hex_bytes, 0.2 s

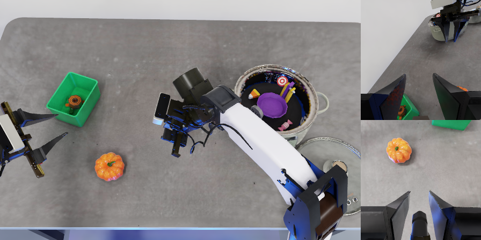R -26 735 369, -51 85 10, 19 0 98, 28. L -257 628 329, 70 35 62, 46 44 -77, 42. Camera 904, 1 88 48, 100 -1 0

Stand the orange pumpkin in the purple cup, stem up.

8E07448FC8437A1759AEA800800800800800800830
